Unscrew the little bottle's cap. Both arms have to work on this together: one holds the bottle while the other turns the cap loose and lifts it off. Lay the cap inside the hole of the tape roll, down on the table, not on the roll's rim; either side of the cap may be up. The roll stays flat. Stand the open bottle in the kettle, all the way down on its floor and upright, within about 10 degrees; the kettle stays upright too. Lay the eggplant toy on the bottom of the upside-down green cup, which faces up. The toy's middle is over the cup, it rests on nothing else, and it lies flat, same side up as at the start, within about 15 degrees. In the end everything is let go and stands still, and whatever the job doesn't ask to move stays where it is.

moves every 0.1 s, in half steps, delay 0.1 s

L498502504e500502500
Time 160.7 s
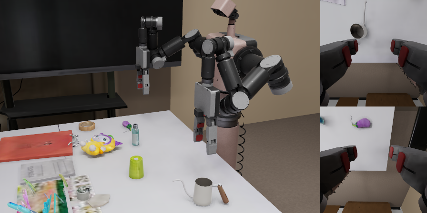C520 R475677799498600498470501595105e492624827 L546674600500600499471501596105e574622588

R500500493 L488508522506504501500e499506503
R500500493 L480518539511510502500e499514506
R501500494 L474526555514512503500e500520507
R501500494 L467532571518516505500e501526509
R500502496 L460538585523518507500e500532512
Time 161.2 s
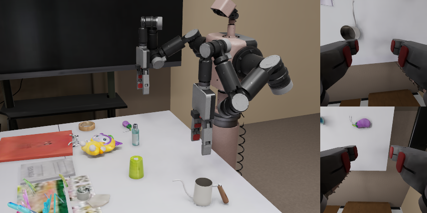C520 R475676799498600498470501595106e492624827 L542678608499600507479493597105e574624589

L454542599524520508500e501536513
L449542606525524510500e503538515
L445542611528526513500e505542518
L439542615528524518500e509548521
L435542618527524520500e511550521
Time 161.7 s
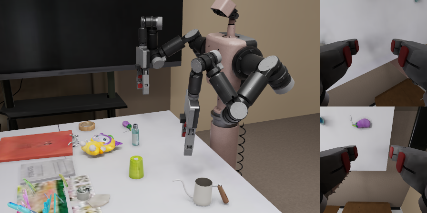C520 R475676799498600498470501595106e492624827 L528689635493595531503469595105e575634592

L434540619527524523500e514550522
L431536615527522528500e516552525
L430534609525520532500e520552528
L428532603522520534500e521550529
L430530598520518535500e521546529
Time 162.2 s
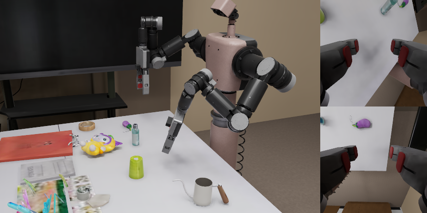C520 R475676799498600498470501595106e492624827 L509699665480581555535453581105e580648598

L431526589517514537500e524546530
L435524580512512537500e528546532
L440520574510510538500e528542532
L446518563508508538500e531540530
L452516555505506537500e531536530
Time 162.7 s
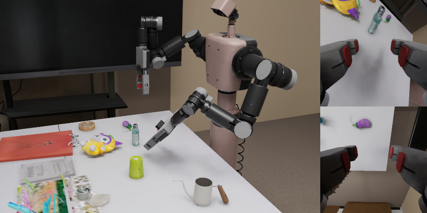C520 R475676799498600498470501595106e492624827 L491706686462563568561462569105e587659606

L455510548502504537500e531534530
L463508543501502535500e530530528
L469506537500502533500e531526525
L473504529498502530500e525522524
L477500524497500525500e522518524
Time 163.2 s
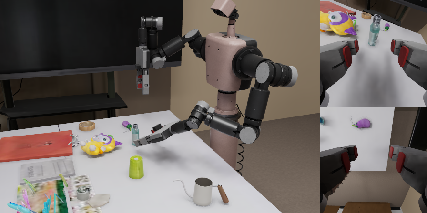C520 R475676799498600498470501595106e492624827 L481710696446548569573486566105e595667613

L481498519499498520500e522516519
L488496515499498517500e517512515
L490494511499498513500e514508510
L495496508500500507500e506504506
L496494505e500502504
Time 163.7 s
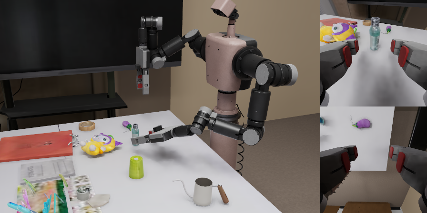C520 R475676799498600498470501595106e492624827 L477711699439541568575500567105e599670616

L497492502
L497492502
L497492502
L497492502
L498496501
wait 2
L493498507
L486496511
L486496511
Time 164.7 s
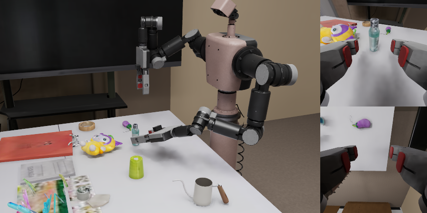C520 R475676799498600498470501595106e492624827 L476710701439540568575500567105e599671618

L488496510
L490498511
L491498508
L493498507
L494500506
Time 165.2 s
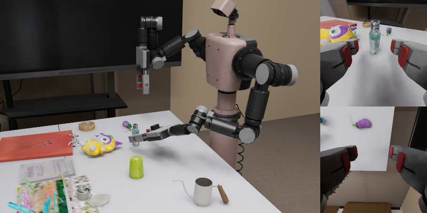C520 R475676799498600498470501595106e492624827 L474710703439540568575500567105e596670620

L494502506
L494502506
L494502506
L494502506
L496502505
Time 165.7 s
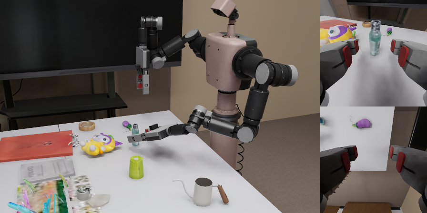C520 R475676799498600498470501595106e492624827 L472710705439540568574500567105e594669621

L496502505
L496502505
L498502504
L497502502
L497500502
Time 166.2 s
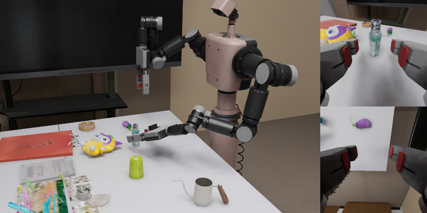C520 R475676799498600498470501595106e492624827 L471711706439540568574500567105e593669622

L498500504
L496502505
L496502505
L498500504
L497500502
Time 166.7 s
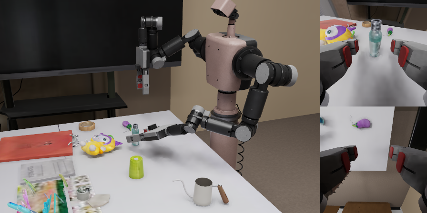C520 R475676799498600498470501595106e492624827 L470711707439540568574500567105e593669623

L497502502
hold
hold
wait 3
L498502504500500500477
L497504507500500500477
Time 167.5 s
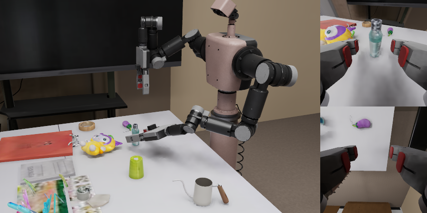C520 R475676799498600498470501595106e492624827 L470711707439540568574500567092e592669623

L498502504
L498502504500500500486
L498504504500500500482
L499504503500500500460
L500500500500500500460
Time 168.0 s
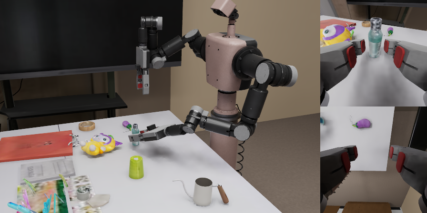C520 R475676799498600498470501595106e492624827 L469712708439540568574500567051e591668624

L500500500500500500474
L500502500500500500489
hold
hold
hold
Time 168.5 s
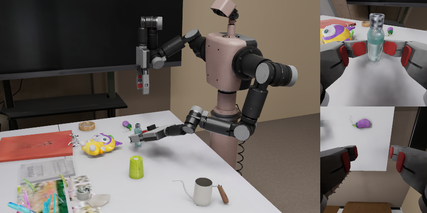C520 R475676799498600498470501595106e492624827 L469712708439540568574500567009e591669624

L500492500496500500498
L500484500489500502498
L499484503483500506498
L499490503478500510498
L502492503474500512498
L502492503473500510498
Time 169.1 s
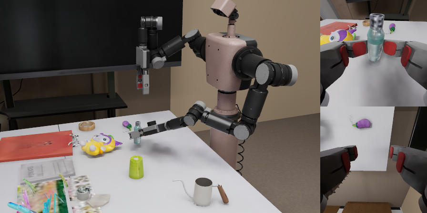C520 R475676799498600498470501595106e492624827 L469710708436547561574515566009e592670629

L500492504480500506498
L500492504487500506498
L501496502493500504498
L502500503
hold
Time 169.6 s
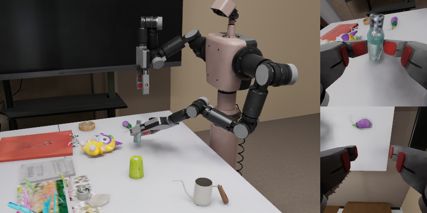C520 R475676799498600498470501595106e492624827 L469709708434551554573528563009e594671635

hold
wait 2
R501500490499504498500e500500496
R501504464496512498500e498502482
R501512431492522495500e500506467
R503516401488532493500e500508452
